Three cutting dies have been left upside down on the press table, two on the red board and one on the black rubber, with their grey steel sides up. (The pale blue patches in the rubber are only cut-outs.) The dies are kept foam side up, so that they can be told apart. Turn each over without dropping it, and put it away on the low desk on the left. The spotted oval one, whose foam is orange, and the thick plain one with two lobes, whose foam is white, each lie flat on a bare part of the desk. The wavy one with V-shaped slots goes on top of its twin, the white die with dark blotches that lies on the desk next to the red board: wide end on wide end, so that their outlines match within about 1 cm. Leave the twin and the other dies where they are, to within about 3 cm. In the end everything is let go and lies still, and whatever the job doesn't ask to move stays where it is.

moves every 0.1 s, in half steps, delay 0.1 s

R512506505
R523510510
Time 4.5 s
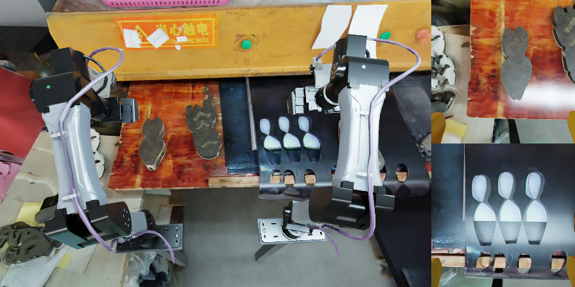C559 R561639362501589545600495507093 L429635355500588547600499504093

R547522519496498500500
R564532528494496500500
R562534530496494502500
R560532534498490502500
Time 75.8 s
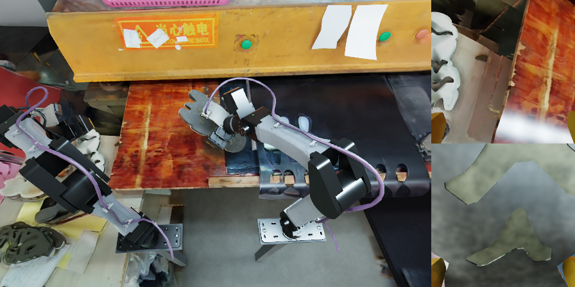C559 R494678368453573549546473585088 L383668364517576563588459526092

R456362551552488536490 L557482486503502478500
R454368551548490535490 L547490485501502482500
R461362545554486538490 L567476484506504474500
R463364546554486538490 L567476484506504476500
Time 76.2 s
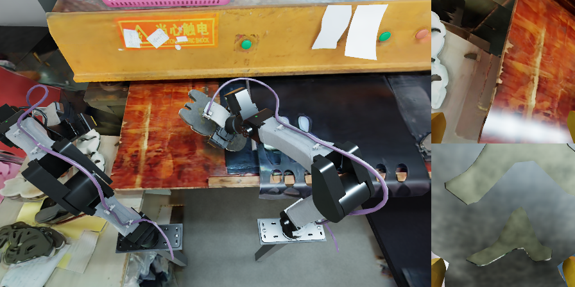C559 R494676368450571549544471585088 L387666364521574564586455525092

R467360542560482538490 L585464484506506468500
R474368534560476536490 L595458484506506464500
R476376528560474536490 L603458483505506458500
R478376523562470536490 L612456479503508454500
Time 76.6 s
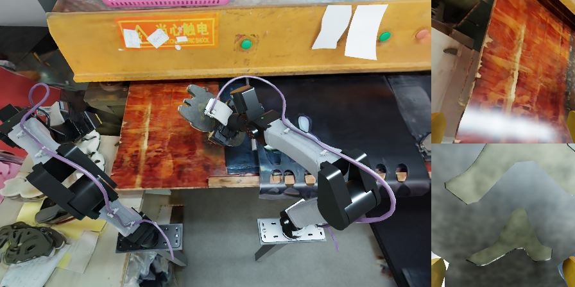C559 R495671368441562552540466585088 L397661363531569566580444521092

R477370520566468537490 L616454480501508452500
R475364518566466537490 L612458477499508452500
R477358516570466539490 L616460476497510452500
R477356512572464539490 L616460474495510450500
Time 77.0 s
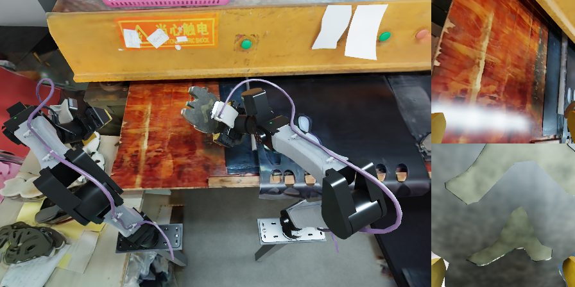C559 R497668366432553551533460586088 L410655362545562565571431517092

R479362509570464537490 L610462475495510452500
R480362503570464535490 L610462473491510451500
R482364499572462535490 L610462473489510451500
R484368495570464533490 L604464473489510453500
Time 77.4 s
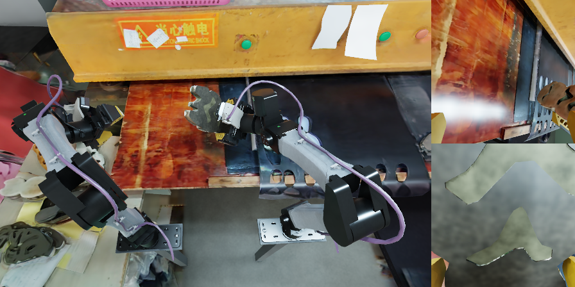C559 R498664365422541548527453584088 L423651361559554560559420514092

R487370491572462533490 L606464473487512453500
R487370485572460533490 L606464471485512453500
R489376483570462531490 L598466473485510455500
R490380475572460531490 L600468473481512455500
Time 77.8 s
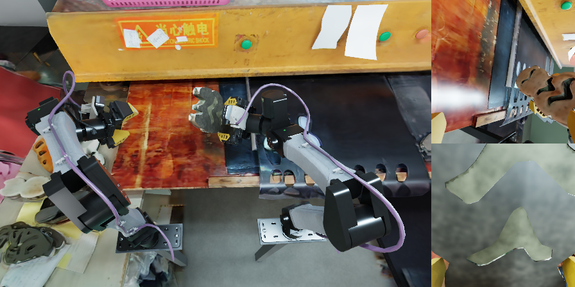C559 R500660363415529544523446581088 L435648359570548553548413514092

R490384469572460531490 L602466473479512454500
R492390469570462529490 L592470474481512459500
R492398463570462527490 L592470472479512458500
R493404459572460527490 L594470474477512458500
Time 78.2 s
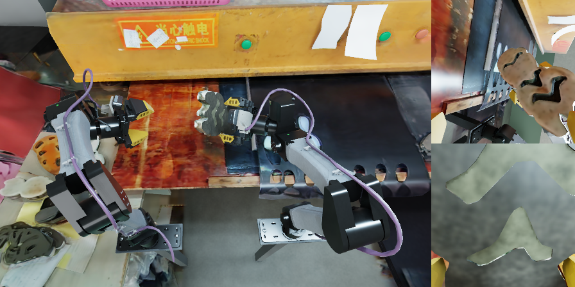C559 R500657360408516536519437575088 L448645358581540544535408518092

R493412459569464523490 L586474478478512462500
R491422457569464523490 L583476484478514464500
R491432457569464523490 L583476488478514464500
R492442463561468520490 L575480489480514469500
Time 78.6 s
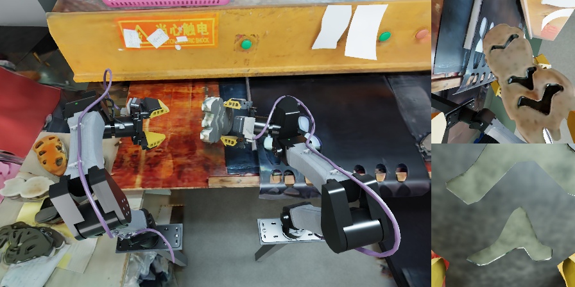C559 R500652354403500523514424564088 L463644355590531530523407528092

R494454472553472518490 L575480489480514469500
R495458478545478515490 L571478495482514471500
R497464484541484513490 L569482495482514473500
R499468490533490510490 L558482496484514475500
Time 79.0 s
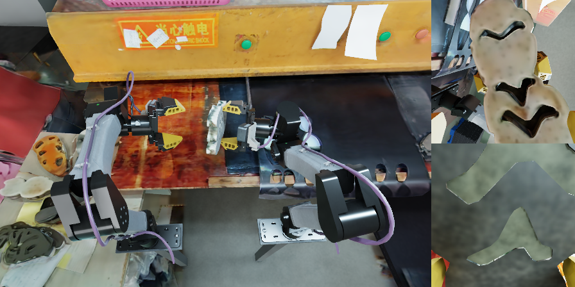C559 R499651350401492509511416554088 L476644355595523519515408537092

R500470498527496510490 L546482497487510479500
R500474502520500507490 L538482497491510481500
R499480508516502507490 L532484494493508483500
R501484510512504507490 L526484494495508486500
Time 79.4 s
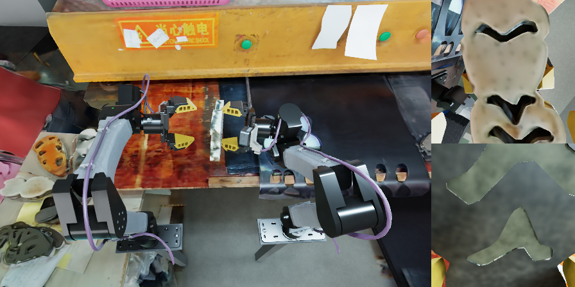C559 R499650348401490504511413548088 L481644355597519514511411543092

R501484512512504507490 L522484493497508488500
R501486512510504505490 L520484493499508488500
R501486508510504505490 L521488491499508488500
R502486506510506503490 L521492489497508490500
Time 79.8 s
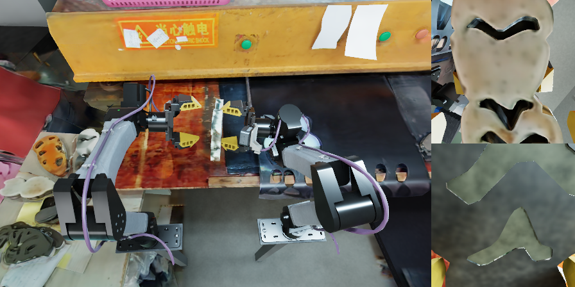C559 R498649349401489503512412547088 L485644356598516511509412546092

R501488508506504502490 L517488489499508490500
R501492508504504502490 L511486489503506492500
R501494508 L505488488505506492500
R499496508 L503492488502504494500
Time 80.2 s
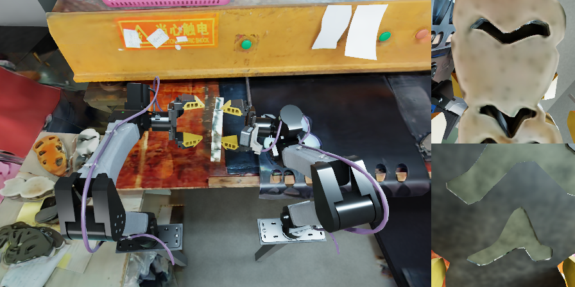C559 R499648349401487503513411543088 L487644356599514509508413548092

R499498508 L503490486504504494500
R500500506 L503492486504504494500
R500498504 L503492488504504496500
L503492492
